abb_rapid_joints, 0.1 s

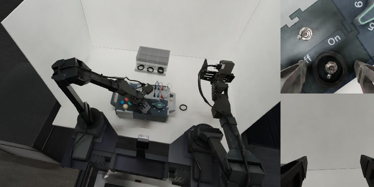R joints 1 -55 67 1 -12 1, 293 -285 373, 100 4 -3, 4 -100 -6, 67. L joints -65 -5 53 15 27 -42, 145 42 103, 22 -19 -96, -59 -80 3, 61. Camera -340 -30 976, 55 9 -83, 16 -99 0
T_ROB_R: MoveAbsJ [1.3,-54.6,67.4,1.3,-11.8,1.4], vmax, fine, tool0;
T_ROB_R: g_MoveTo 67.2;
T_ROB_L: MoveAbsJ [-65.3,-4.9,52.9,15.4,27.2,-42.3], vmax, fine, tool0;
T_ROB_L: g_MoveTo 61.0;

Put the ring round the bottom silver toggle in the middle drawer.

T_ROB_L: MoveAbsJ [-64.9,-2.8,53.6,14.8,27.0,-41.6], vmax, fine, tool0;
T_ROB_L: g_MoveTo 61.2;
